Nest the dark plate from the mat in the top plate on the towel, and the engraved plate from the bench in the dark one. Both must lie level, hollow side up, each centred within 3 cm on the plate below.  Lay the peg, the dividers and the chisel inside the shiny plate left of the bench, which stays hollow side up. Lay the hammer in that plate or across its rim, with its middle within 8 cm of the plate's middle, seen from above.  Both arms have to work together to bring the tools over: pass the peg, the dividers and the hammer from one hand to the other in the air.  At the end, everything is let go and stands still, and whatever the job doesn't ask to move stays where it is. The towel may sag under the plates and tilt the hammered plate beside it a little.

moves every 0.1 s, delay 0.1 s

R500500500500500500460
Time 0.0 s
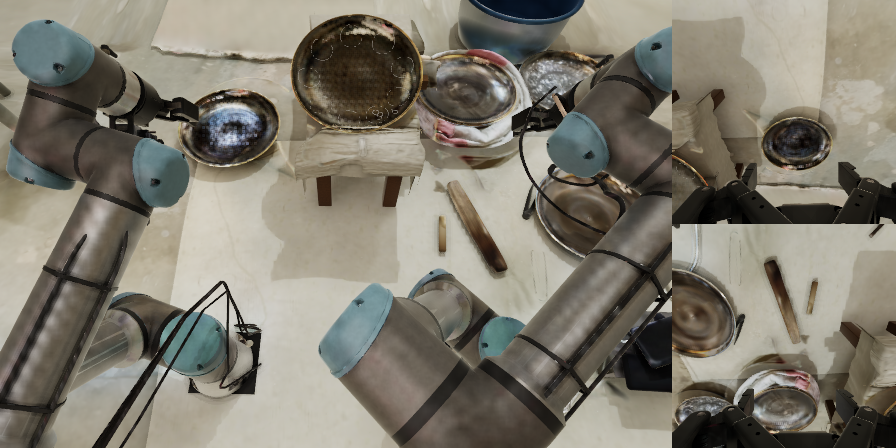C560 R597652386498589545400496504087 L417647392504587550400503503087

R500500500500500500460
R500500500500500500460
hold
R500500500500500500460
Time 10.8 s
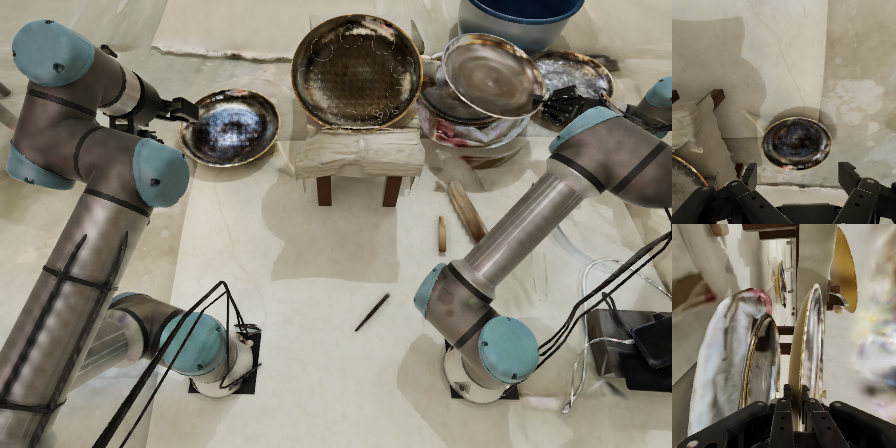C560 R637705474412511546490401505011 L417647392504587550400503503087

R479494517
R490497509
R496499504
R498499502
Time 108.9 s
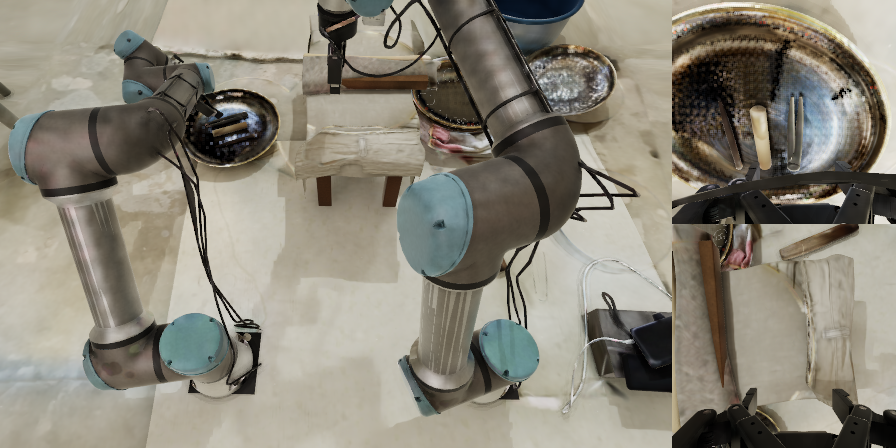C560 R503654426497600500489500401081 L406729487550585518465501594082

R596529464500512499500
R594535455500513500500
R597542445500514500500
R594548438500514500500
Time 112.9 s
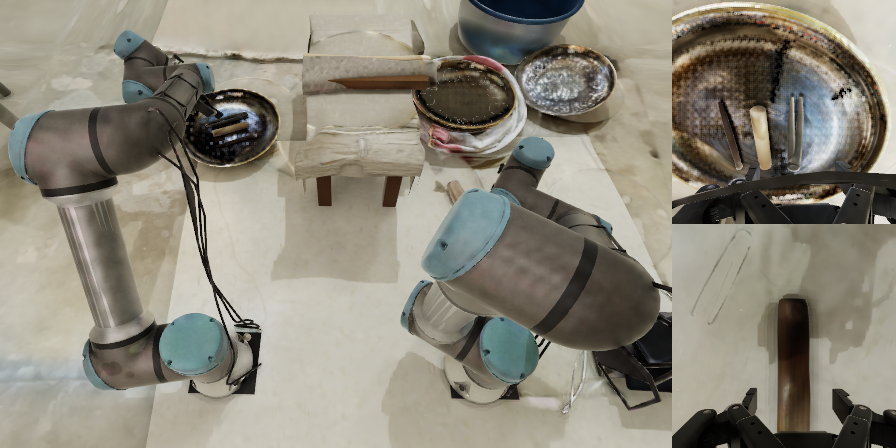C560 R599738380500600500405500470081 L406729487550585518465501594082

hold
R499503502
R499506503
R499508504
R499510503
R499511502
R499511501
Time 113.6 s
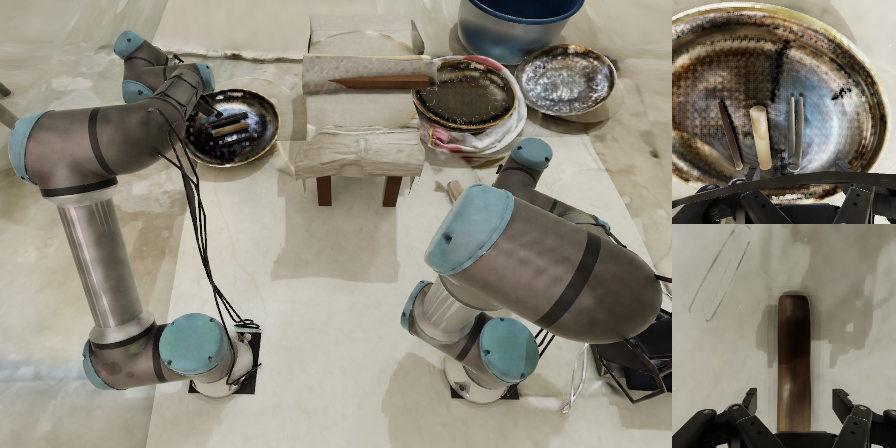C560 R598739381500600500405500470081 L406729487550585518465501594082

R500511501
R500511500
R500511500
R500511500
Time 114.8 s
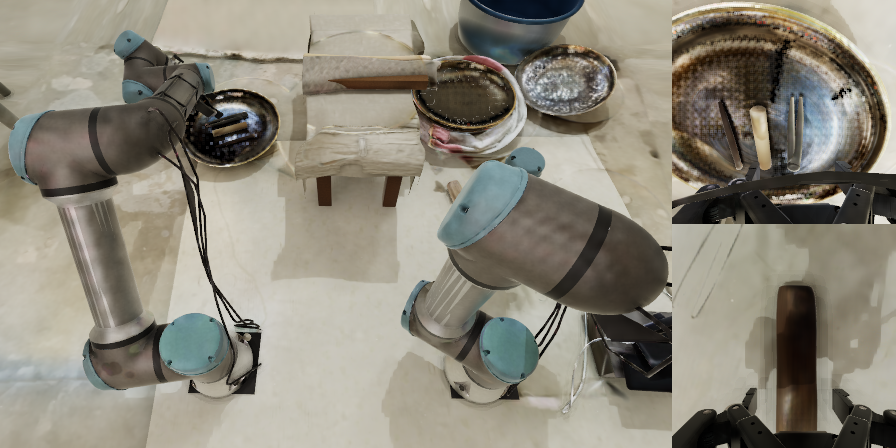C560 R598747381500600500405500470081 L406729487550585518465501594082

R499502500500500500460
hold
R500501500500500500460
R500501500500501500460
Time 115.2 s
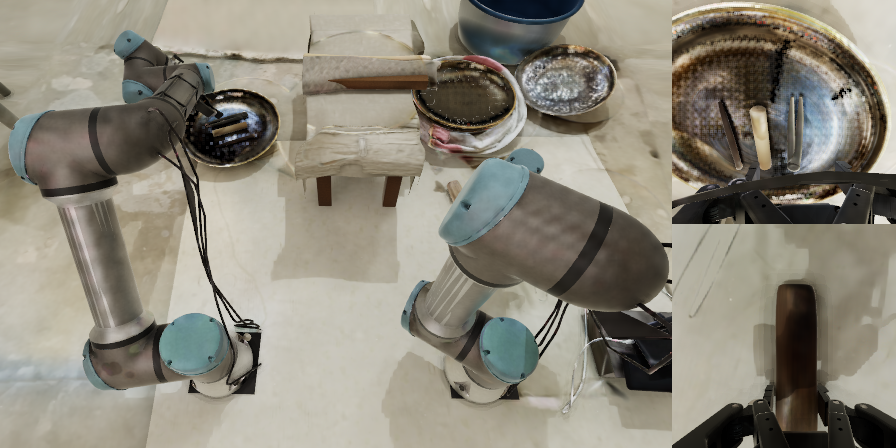C560 R598748381500600500405500470046 L406729487550585518465501594082

R500500500500501500460
R500500500500501500460
R500497500500500500460
R500494500
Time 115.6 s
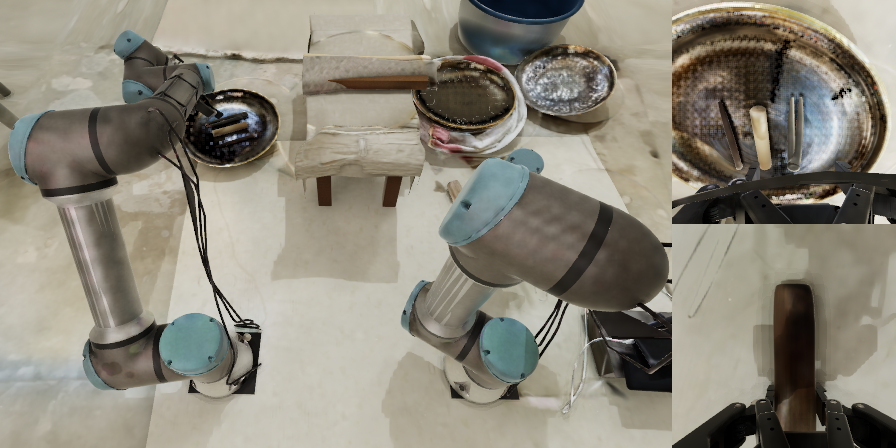C560 R598748381500600501404500470044 L406729487550585518465501594082

R500489500
R501483500
R501479501
R501477501
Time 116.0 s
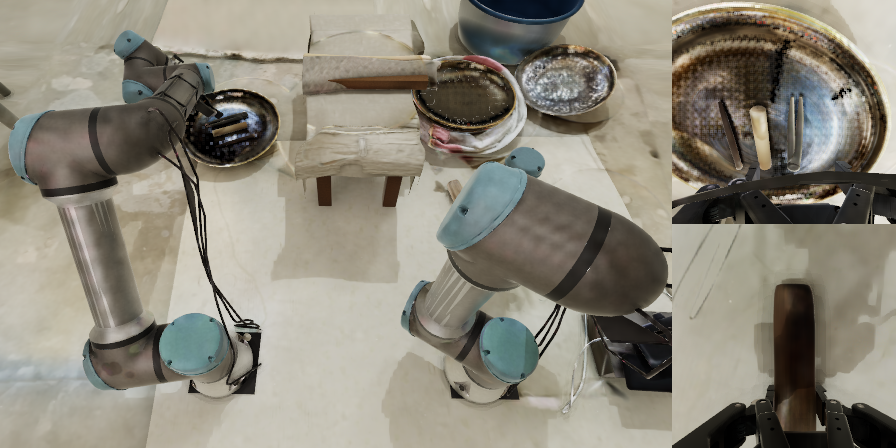C560 R598746381500600500405500470044 L406729487550585518465501594082

R501479501
R501481501
R501486501
R501490501
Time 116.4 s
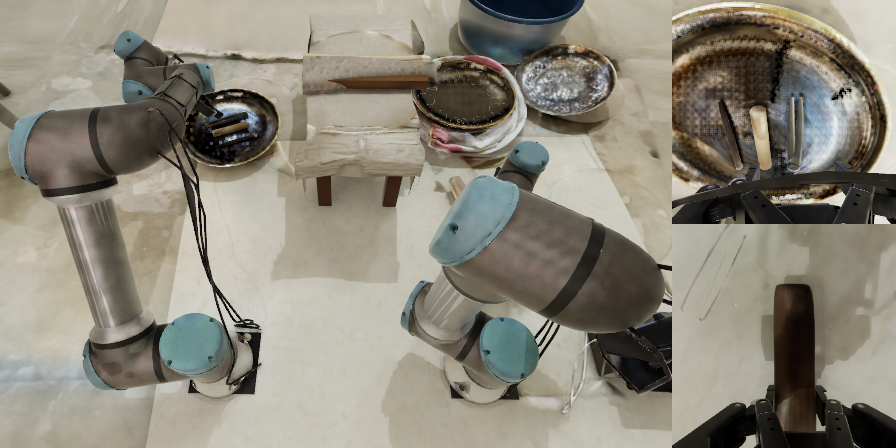C560 R598742381500600500405500470044 L406729487550585518465501594082

R501493501
R501495501
R501497501
hold
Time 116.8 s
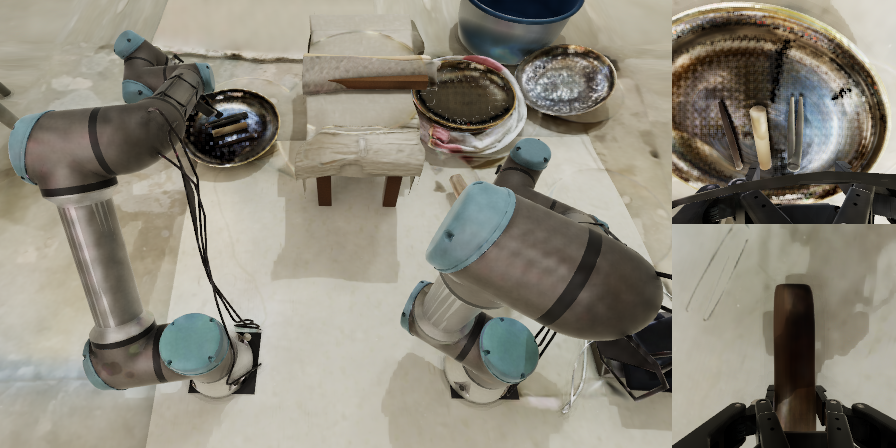C560 R598739381500600500405500470044 L406729487550585518465501594082

hold
hold
L503495498
L511480492
L524457481500501500500
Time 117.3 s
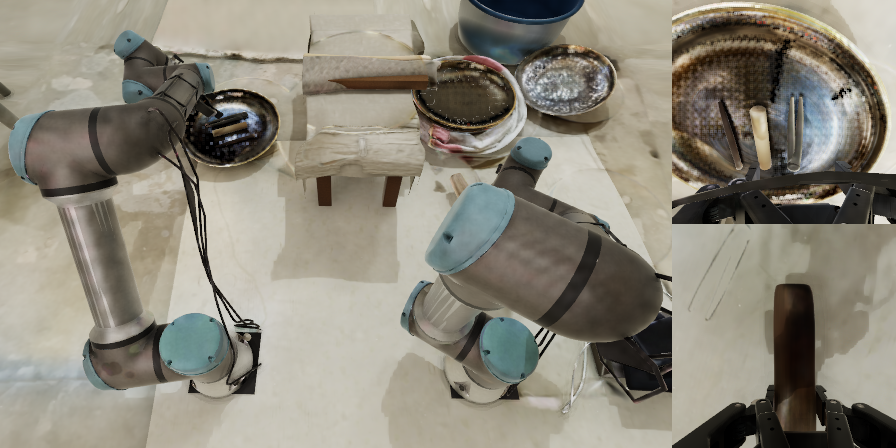C560 R598739381500600501405500470044 L406729487550585518465501594082

L538431465500502500500
L551407447500503500500
L543422454
L550410438500503500500
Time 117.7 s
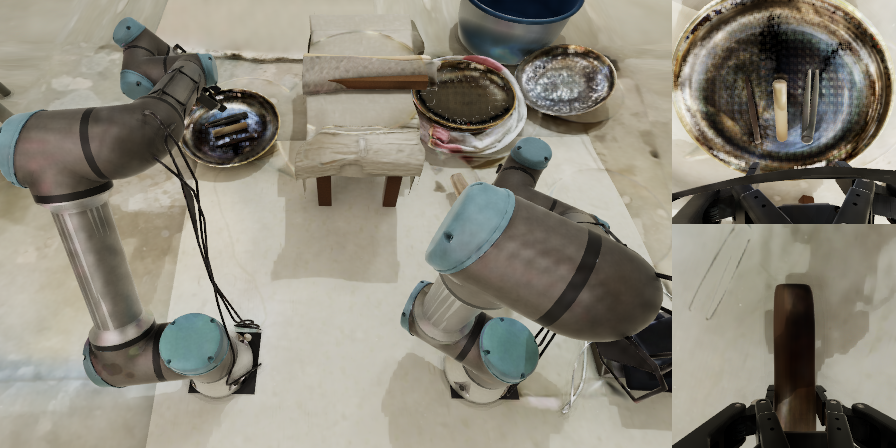C560 R598739381500600501405500470044 L414714481550585517466501594082

L555402421500503500500
L544421433
L549413415500503500500
L549412399500504500500
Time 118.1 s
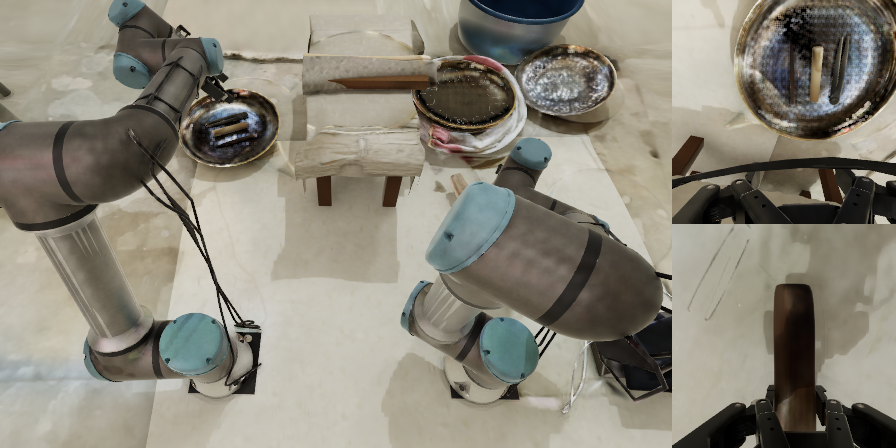C560 R598739381500600501405500470044 L427692466550585516468501595082

L539431416
L539429401500503500500
L536434391500503500500
L527450411
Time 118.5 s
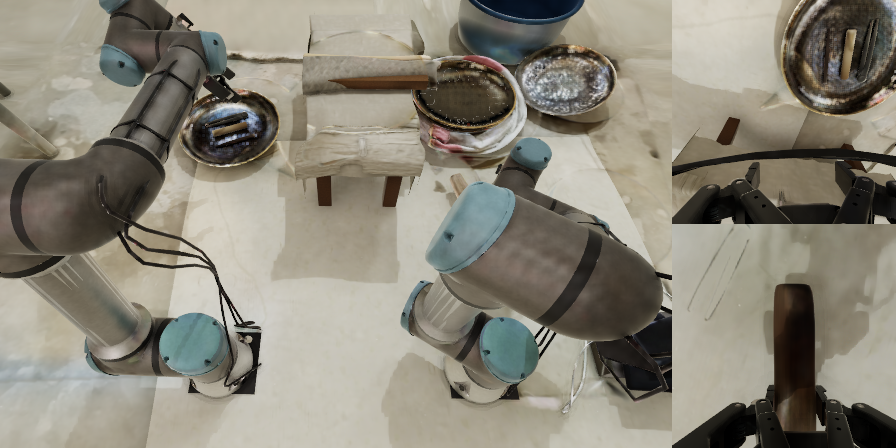C560 R598740381500600500405500470044 L439672441551585515471500596082

L525454403500503500500
L521461402
L518466402500503499500
L514473411
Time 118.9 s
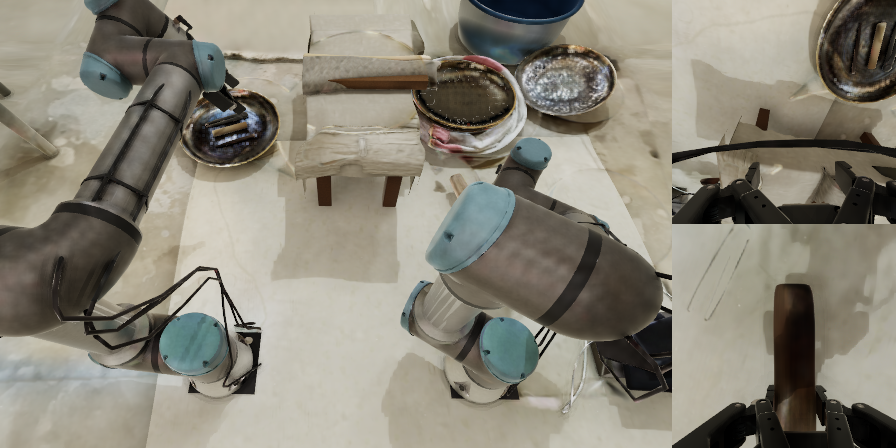C560 R598740381500600500405500470044 L445661421551585514473500596082

L509482431
L505489454
L503495473
L501498486
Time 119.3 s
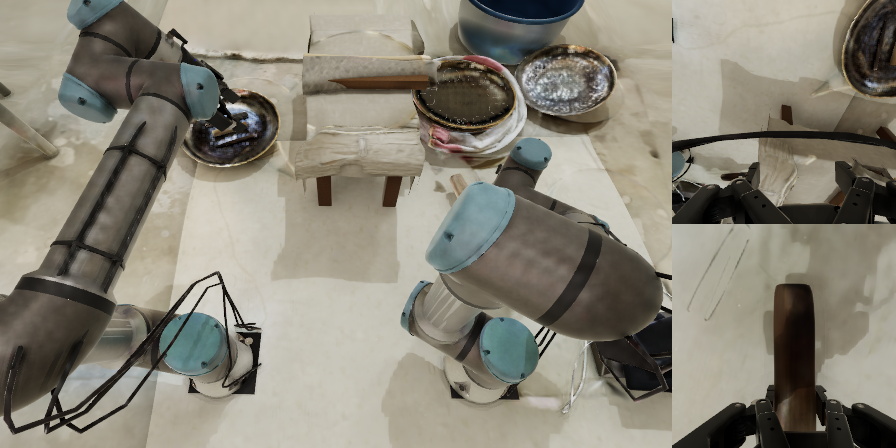C560 R598740381500600500405500470044 L449656403552584513475500597082

L500499493
L500500496
L500500498
hold
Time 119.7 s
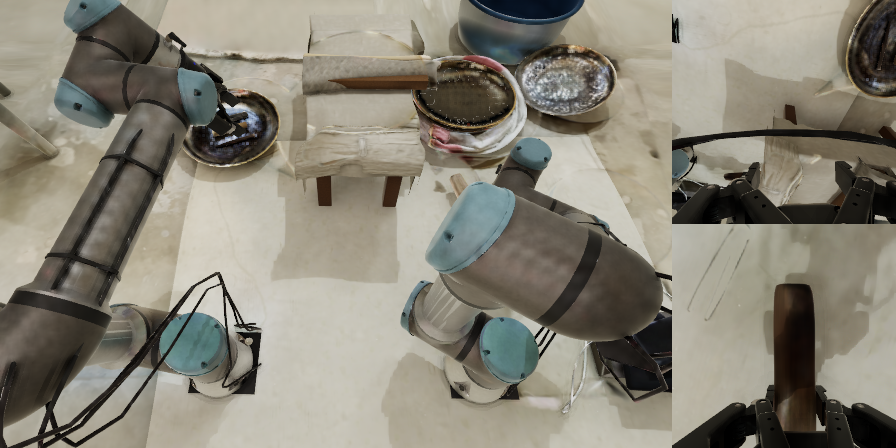C560 R598739381500600500405500470044 L449655401552584513475500597082

hold
R501496499500499500490
R502485497500496500490
R503469494499490500490
R503450488499484500490
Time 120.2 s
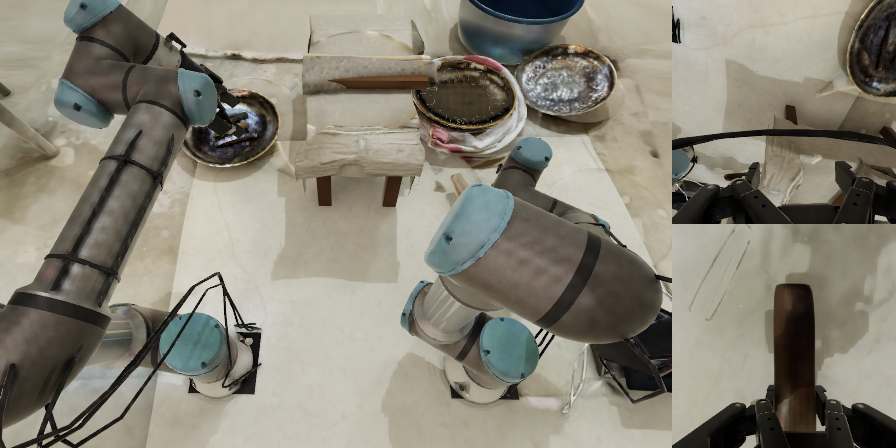C560 R598738381500600500405500469044 L449655401552584513475500597082

R502431480500478500490
R498416470500473500490
R491405460500469499490
R483401450500467499490
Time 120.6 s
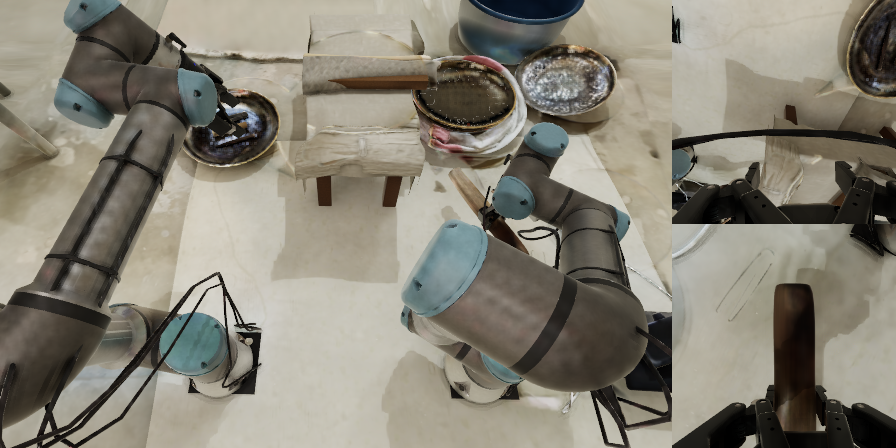C560 R599723377500600500411500454044 L449655401552584513475501597082

R475402442500466499490
R469409437499468500490
R465421438499470500490
R466436444499475500490
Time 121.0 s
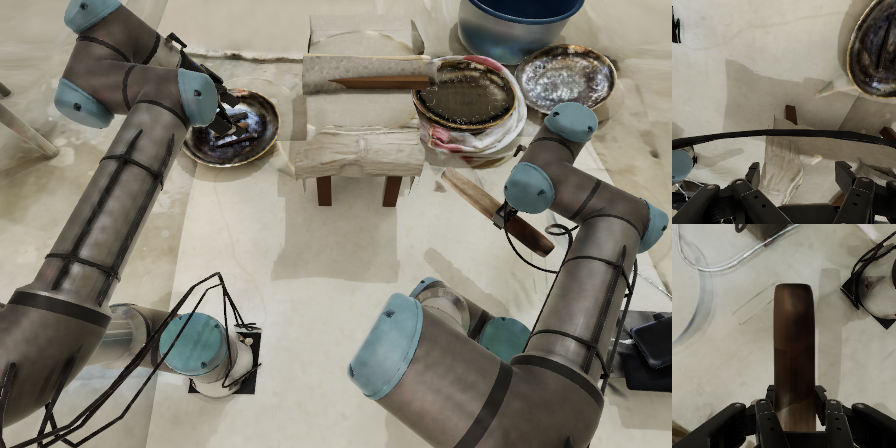C560 R594697362500600500430500429044 L449655401552584513475501597082

R472454456500481500490
R481471470500488500490
R488484482500493500490
R494492490500496500490
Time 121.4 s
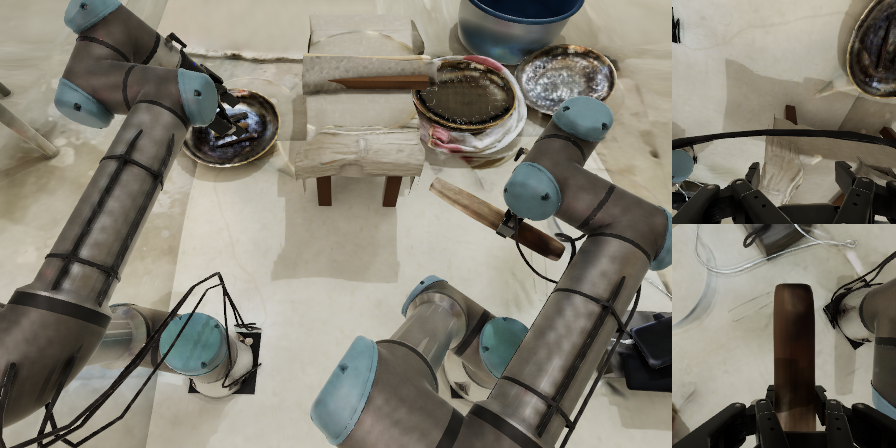C560 R588687353500600500440500420044 L449655401552584513475501597082

R497497495
R499499498
hold
hold
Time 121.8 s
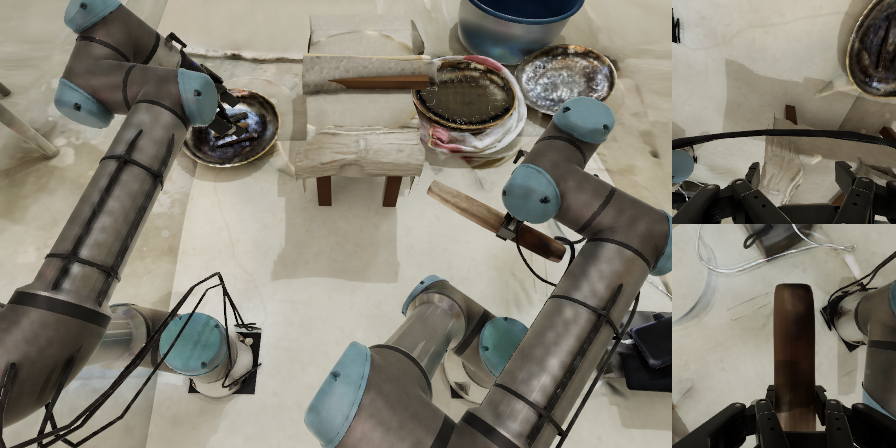C560 R587686351501600500442500418044 L449655401552584513475500597082

hold
R499497503
R497491510500498500490
R494481521500494500490
R488470535500489500490
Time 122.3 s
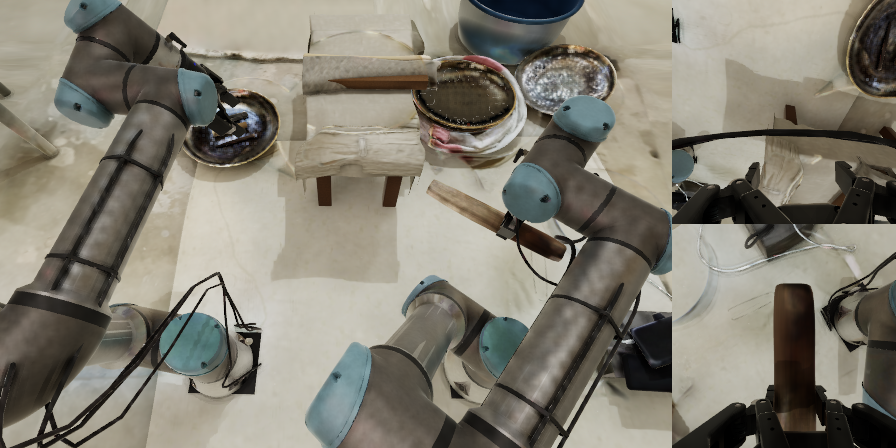C560 R587685352501600500443501418044 L449655401552584513475500597082

R480460552500485500490
R469452568500481500490
R454448584500477500490
R434448597500474500490
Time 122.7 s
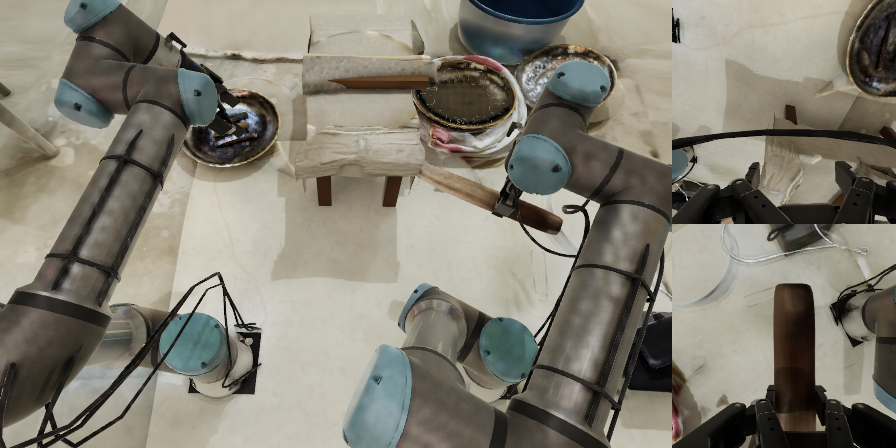C560 R582676362500600500453500412044 L449655401552584513475500597082

R443461579500479500490
R424466584499477500490
R402471587499476500490
R417479569500481500490
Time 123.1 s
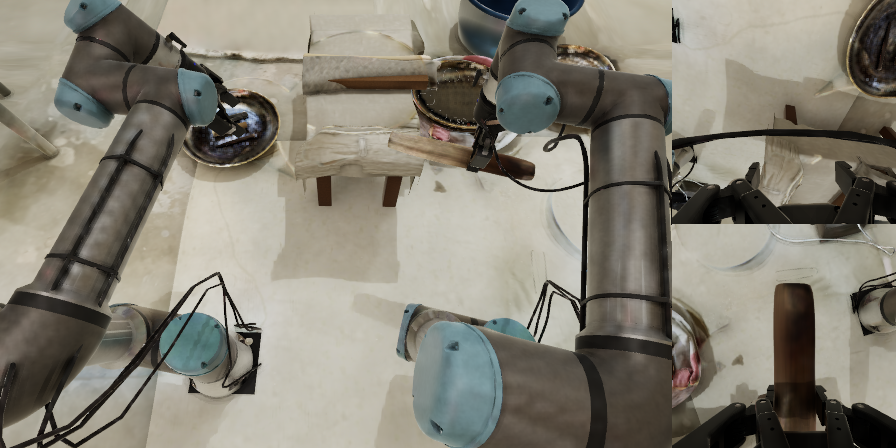C560 R567665383500600500471500404044 L449655401552584513475500597082

R392484571500479500490
R369491567500477500490
R390495551500481500490
R368500546500479499490
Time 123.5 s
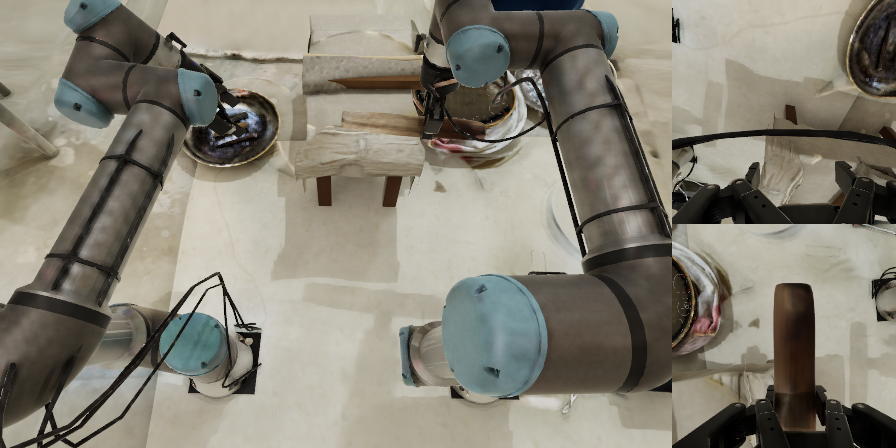C560 R542660400500600500489500401044 L449655401552584513475500597082

R400503530500485499490
R379508525500483499490
R364513516500482500490
R388512510500486500490
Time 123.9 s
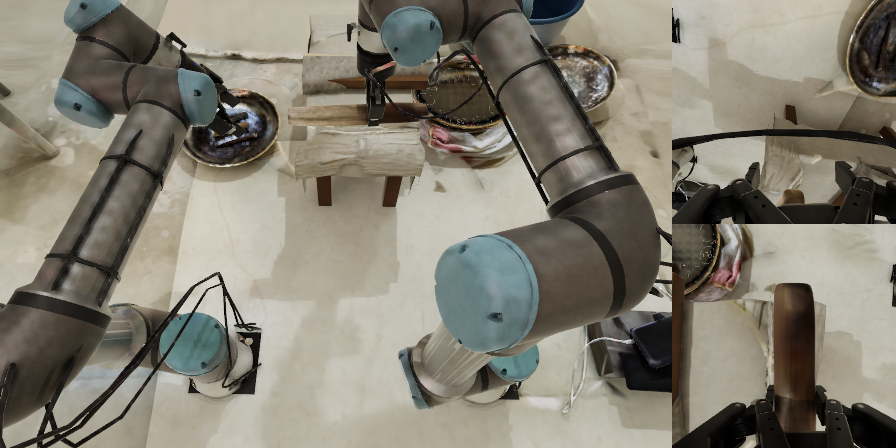C560 R514660408501600500504500400044 L449655401552584513475500597082

R379516502500485500490
R383518494500486500490
R391518490500487500490
R411516488500489500490
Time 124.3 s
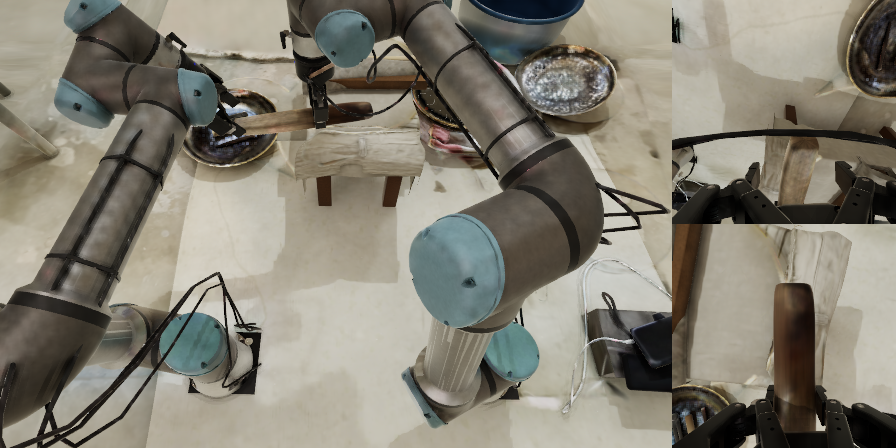C560 R485663408501600500517500401044 L449655401552584513475500597082

R439512491500493500490
R463508494500496500490
R480505497
R490504498
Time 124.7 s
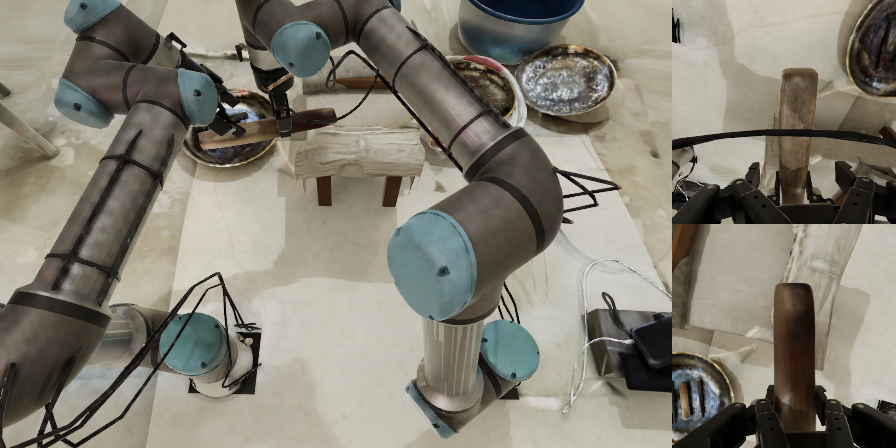C560 R469666405501600500524500403044 L449655401552584513475500597082

R495503499
R497502500
hold
hold
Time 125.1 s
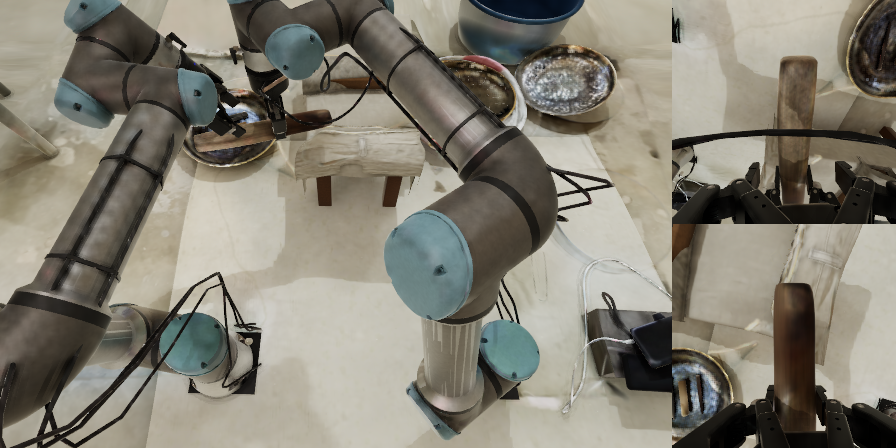C560 R466667405501600500525500403044 L449655401552584513475500597082

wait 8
R499496499
R496493498
R494489498
R491485498
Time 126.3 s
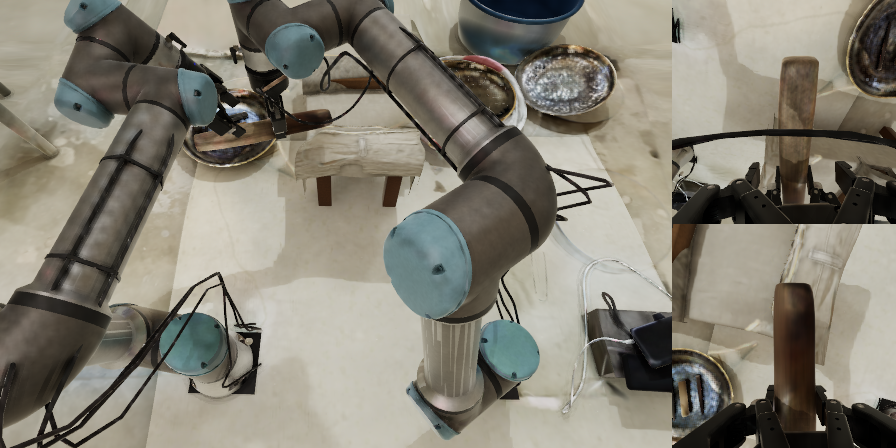C560 R466665405501600500525500403044 L449655401552584513475500597082

R489485498
R488484498
R487483497
R487483497
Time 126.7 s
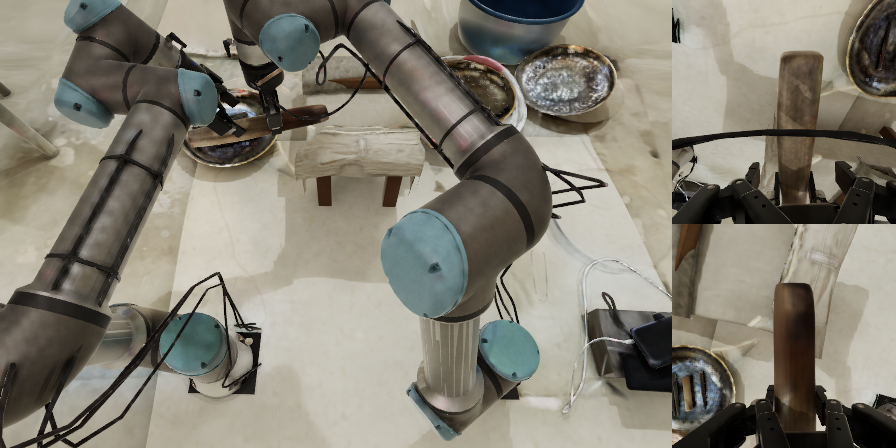C560 R464661404501600500525500403044 L449655401552584513475500597082

R487483497
R487483497
R488484498
R489485498
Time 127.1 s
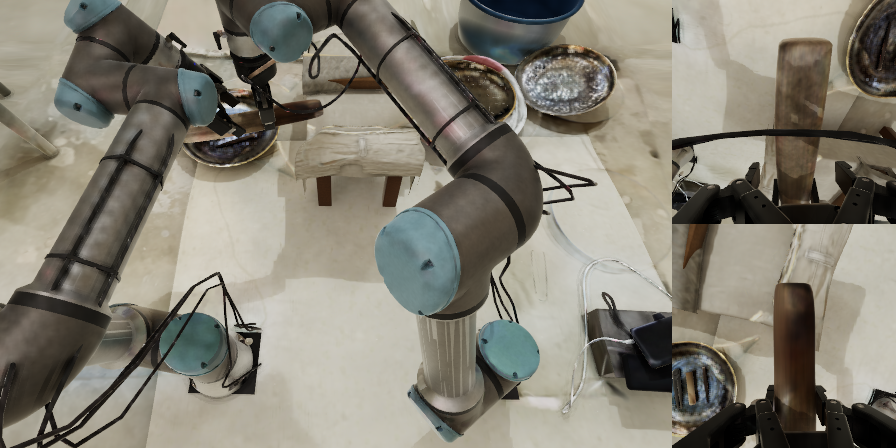C560 R462657404501600500525500403044 L449655401552584513475500597082

R492490499
R494494499
R496497500
R497500500
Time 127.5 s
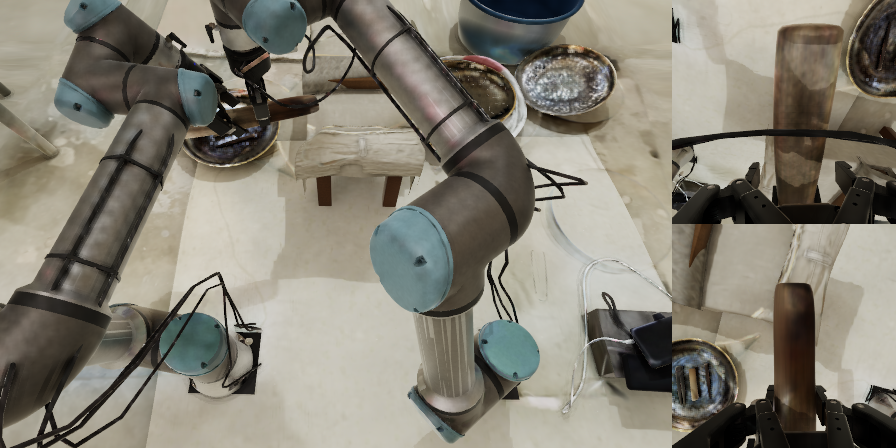C560 R460654403501600500525500403044 L449655401552584513475500597082

hold
hold
L500500500500500500460
L500501500500500500460
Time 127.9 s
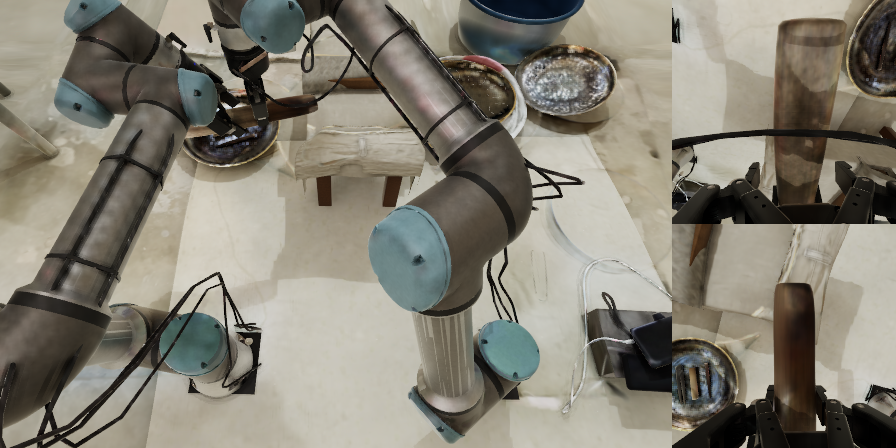C560 R459654403501600500525500403044 L449655401552584513475500597082

L500500500500500500460
hold
L500500500500500500460
L500500500500500500460
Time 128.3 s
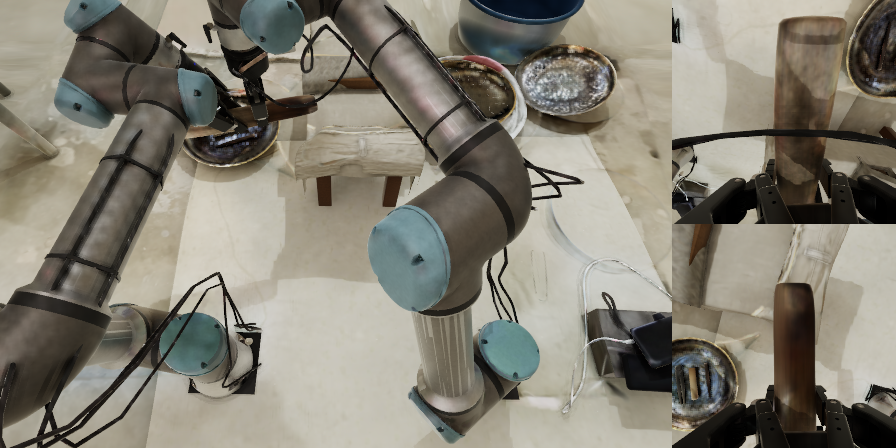C560 R459654403501600500525500403044 L449655401552584513475500597047

L500500500500500500460
L500500500500500500460
R501500500500500500524 L500500500500500500460
R501499500500500500524
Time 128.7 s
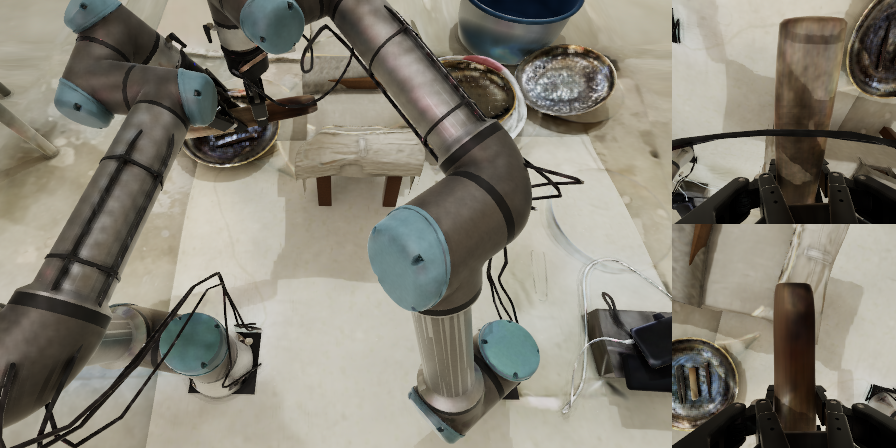C560 R459655403501600500525500403044 L449655401552584513475500597045

R501499500500500500524
R501499500500500500524
R502495500500500500518
R502492500
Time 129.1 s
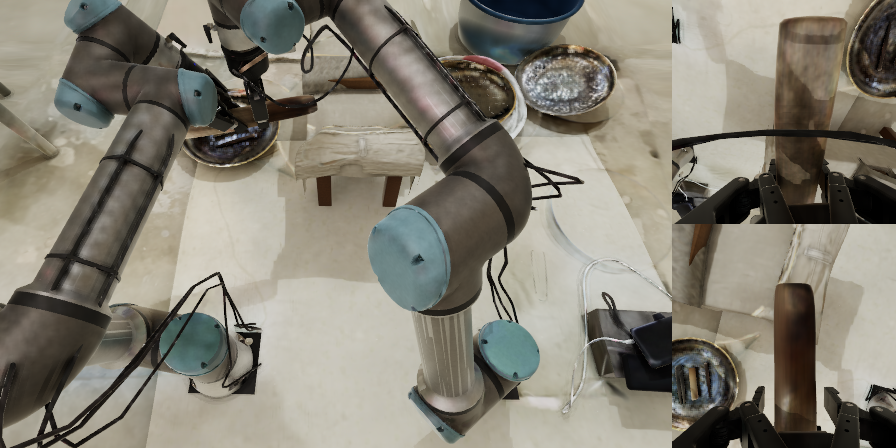C560 R459655403501600500525500403068 L449655401552584513475501597045

R503487500
R504483501
R505481501
R505480502
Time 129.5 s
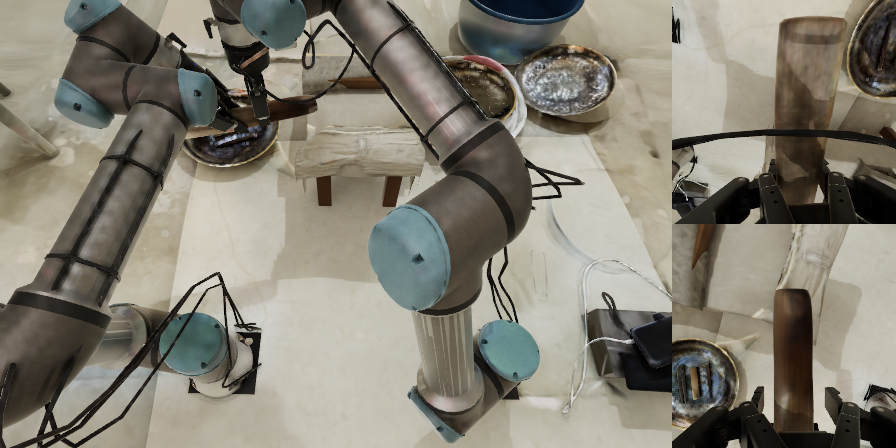C560 R460652403501600500525500403068 L449655401552584513475501597045

R505481502500500500514
R505480502500500500514
R505480502500500500514
R505480502500500500514
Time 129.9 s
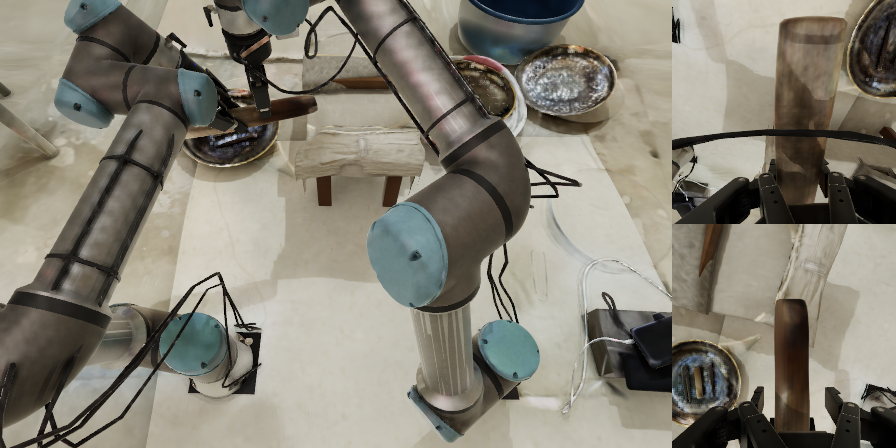C560 R461647403500600500525500403075 L449655401552584513475501597045

R504482502
R504484502
R502489502
R501493501
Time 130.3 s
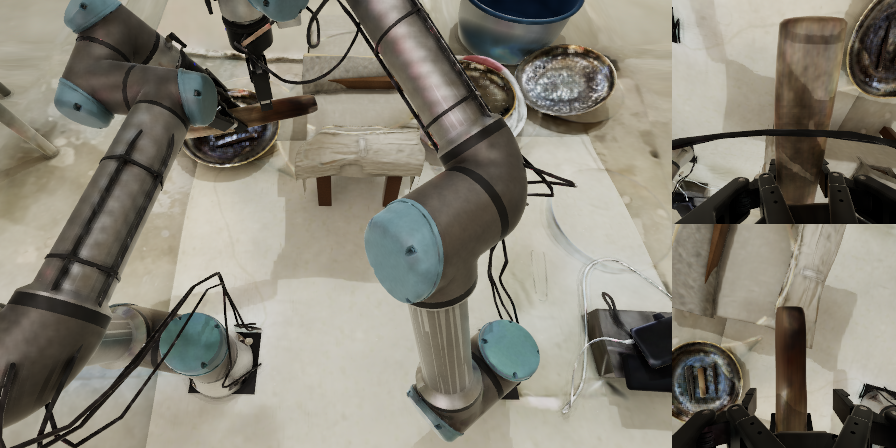C560 R463641404500600501525500403082 L449655401552584513475500597045

R500497501
hold
hold
hold
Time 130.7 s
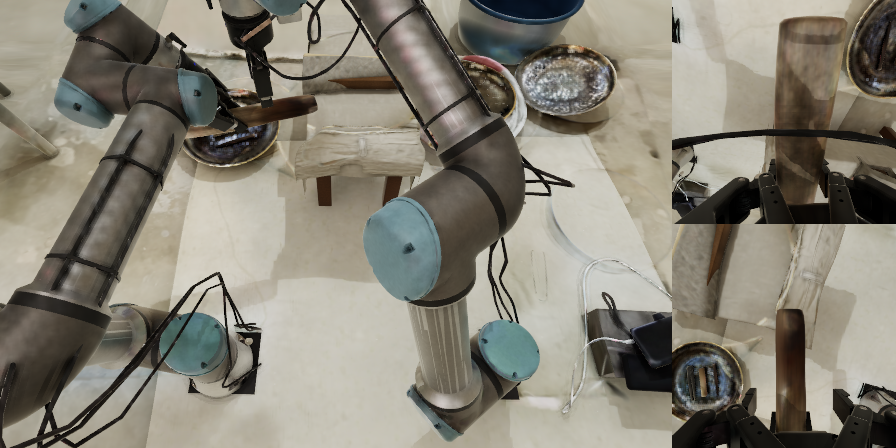C560 R463640404500600501525501403082 L449655401552584513475500597045

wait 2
L498503507
L493511525500498500490
L483524553500495501490
L470542583500492501490
L454563609500489501490
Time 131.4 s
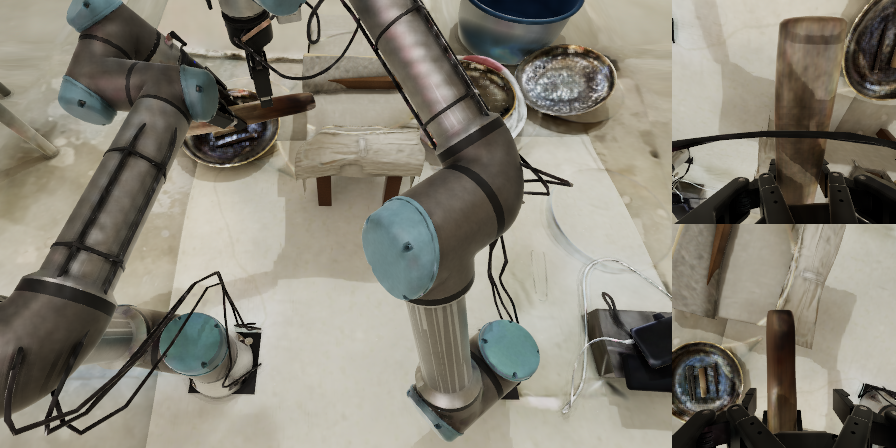C560 R463641404501600500525500403082 L447658406552584514473500596045

L459556591500491501490
L444573601500490501490
L456557573500493501490
L440576584499491501490
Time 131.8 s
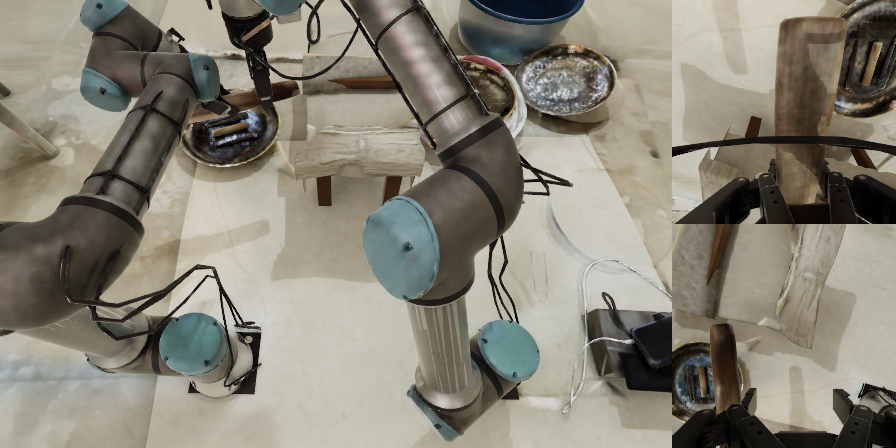C560 R463641404501600500525500403082 L434674432549585518465500594045

L425595589499489501490
L436580572499491501490
L425594571499490501490
L444570549500493501490
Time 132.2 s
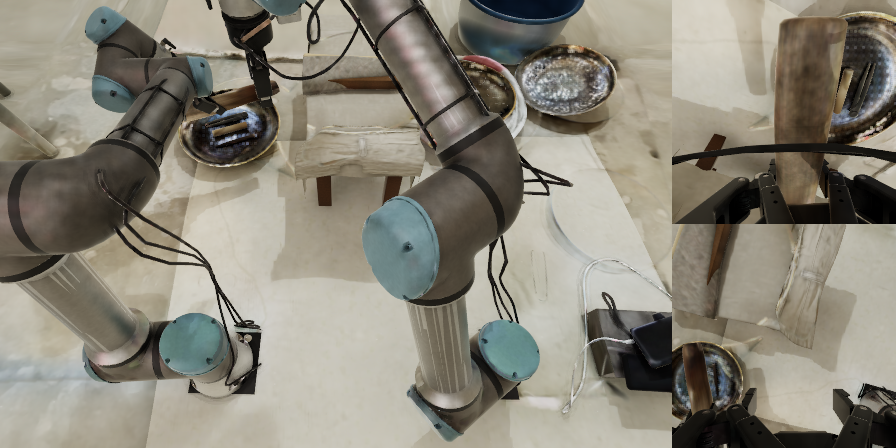C560 R463641404501600500525500403082 L420691449547585521458501591045

L438578546500492501490
L440577540500493501490
L447568532500494501490
L461550522500495501490
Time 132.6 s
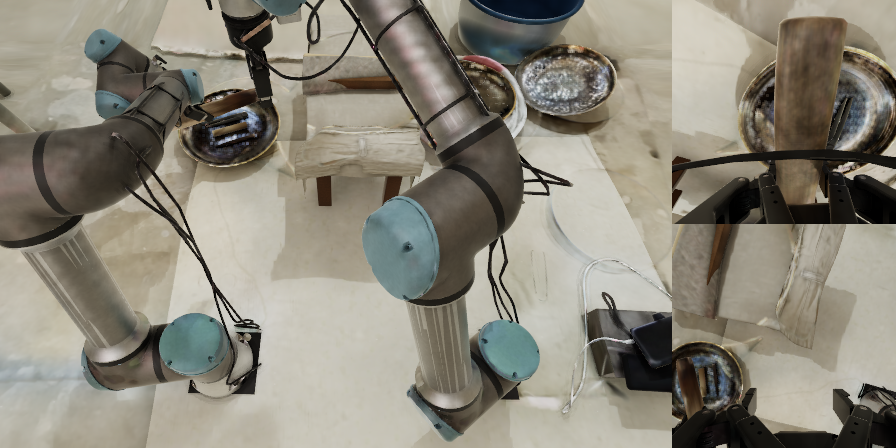C560 R463641404501600500525500403082 L405709460545586524452500588045

L476531513
L487517507
L494508503
L497504502
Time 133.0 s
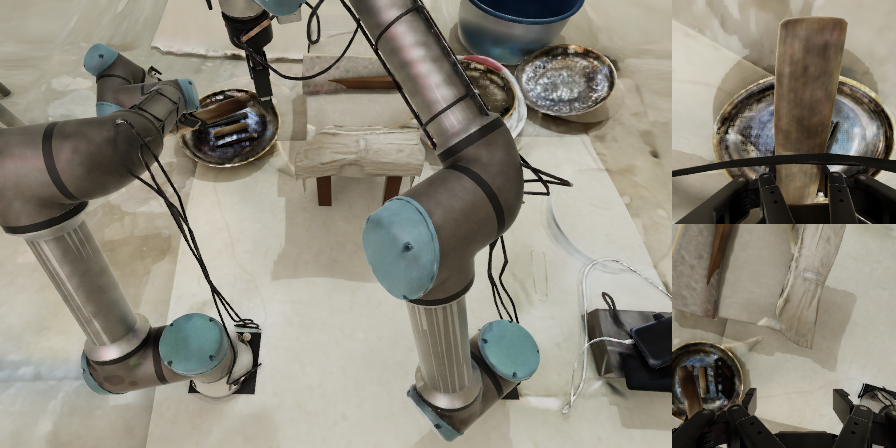C560 R463641404501600500525500403082 L398718464544586525450500586045

L499502501
hold
hold
hold
